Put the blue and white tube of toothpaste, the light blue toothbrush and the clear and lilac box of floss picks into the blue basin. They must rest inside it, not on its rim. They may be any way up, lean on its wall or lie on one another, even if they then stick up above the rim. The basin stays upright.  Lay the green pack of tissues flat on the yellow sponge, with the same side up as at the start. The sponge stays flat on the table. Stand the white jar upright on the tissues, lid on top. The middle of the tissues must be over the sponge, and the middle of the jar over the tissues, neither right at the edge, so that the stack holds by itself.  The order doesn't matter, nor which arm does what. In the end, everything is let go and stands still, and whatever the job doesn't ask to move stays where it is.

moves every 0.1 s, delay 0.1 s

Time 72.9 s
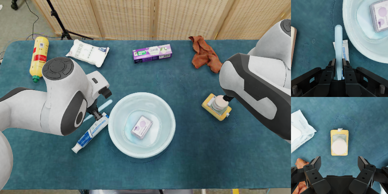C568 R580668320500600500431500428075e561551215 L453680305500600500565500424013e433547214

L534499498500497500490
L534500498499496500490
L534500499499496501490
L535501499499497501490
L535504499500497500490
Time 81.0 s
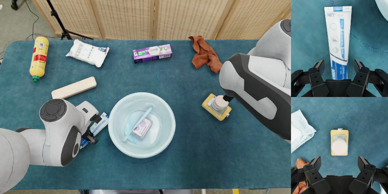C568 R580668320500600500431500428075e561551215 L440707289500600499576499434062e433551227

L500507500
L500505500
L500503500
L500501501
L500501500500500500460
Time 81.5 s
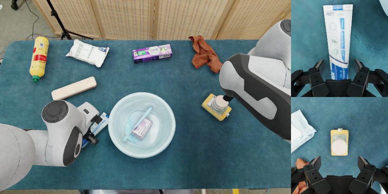C568 R580668320500600500431500428075e561551215 L440710289500600499576499434062e434552230

L500501500500500500460
L500501500501500500460
L500500500501500500460
L500500499500500500460
L500500499499500500463
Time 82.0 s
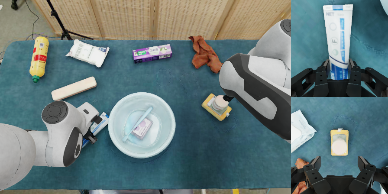C568 R580668320500600500431500428075e561551215 L440710289500600500576500434038e434552231

L500500499499500500463
L500500499500500500463
hold
hold
hold
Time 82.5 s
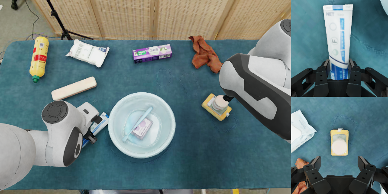C568 R580668320500600500431500428075e561551215 L440710289500600500576500434037e434552231

hold
L496487500
L492474502
L489452503
L490442502
L499450499
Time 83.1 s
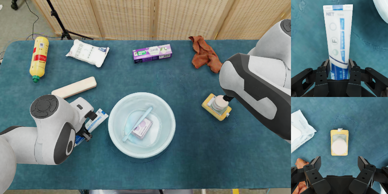C568 R580668320500600500431500428075e561551215 L437697290501600500576500434037e431548219

L507464499
L507486500
L503496501
hold
hold
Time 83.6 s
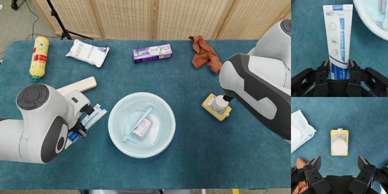C568 R580668320500600500431500428075e561551215 L438685290501600500575499434037e429545203

L499499501
hold
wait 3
L513492502
L526485502
L537485501
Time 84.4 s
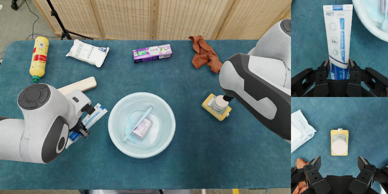C568 R580668320500600500431500428075e561551215 L439684290500600500576500435037e429545203

L536491501
L534495502
L535496502
L536497502
L536499502
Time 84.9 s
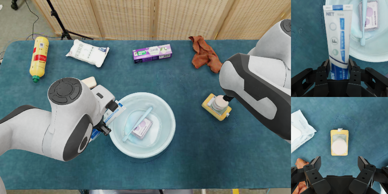C568 R580668320500600500431500428075e561551215 L460679291500600501575500434037e432545202

L536500502
L536499502
L535500502
L534503502
L535507502
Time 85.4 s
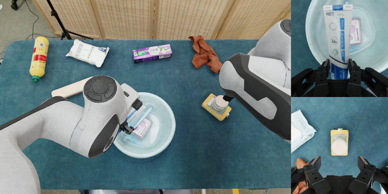C568 R580668320500600500431500428075e561551215 L478678292500600500575500434037e437546207

L531513502
L528517503
L520522502
L516524502
L509515501
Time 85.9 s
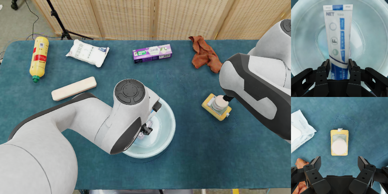C568 R580668320500600500431500428075e561551215 L492687292500600500576500434037e442549218

L505513501
L503513501
L503518500
L503515501
L502508502
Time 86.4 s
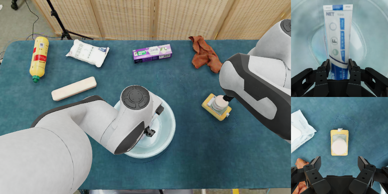C568 R580668320500600500431500428075e561551215 L494695292500600500576500434037e445552225

L501506501
L501509500
L501509500
L501507500
L501507500
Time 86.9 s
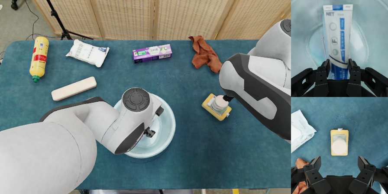C568 R580668320500600500431500428075e561551215 L494699293500600500576500434037e446553228

L501506500
L501503501
hold
hold
hold
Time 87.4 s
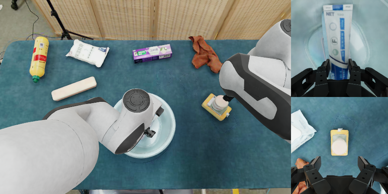C568 R580668320500600500431500428075e561551215 L495700293501600500576500435037e447554230

hold
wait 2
L500500500500500501516
L500499500500500500516
L500498500500500500516
L500499500499500500510
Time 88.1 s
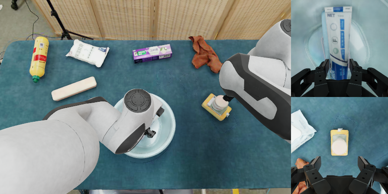C568 R580668320500600500431500428075e561551215 L495700293500600500576500435047e447554229

L500489499
L500478500
L500457499
L499448498
L499444497
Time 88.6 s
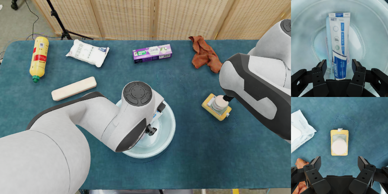C568 R580668320500600500431500428075e561551215 L495691293499600500576500435053e445551223

L500446498
L500471499
L500493499
L500509499
L501505501
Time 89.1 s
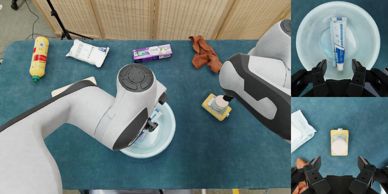C568 R580668320500600500431500428075e561551215 L494670293499600499576500435053e439546208

hold
hold
hold
hold
hold
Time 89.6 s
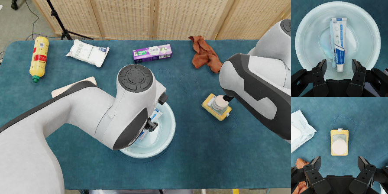C568 R580668320500600500431500428075e561551215 L494670293500600499576500435053e439546209

hold
hold
hold
hold
hold
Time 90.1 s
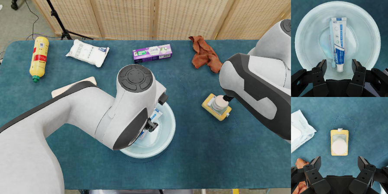C568 R580668320500600500431500428075e561551215 L494670293500600499576500434053e439546209

hold
hold
hold
hold
hold
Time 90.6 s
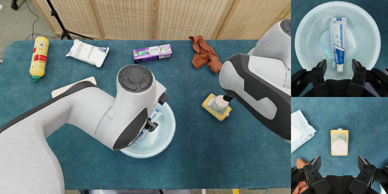C568 R580668320500600500431500428075e561551215 L495671293500600499576500434053e439546209

done
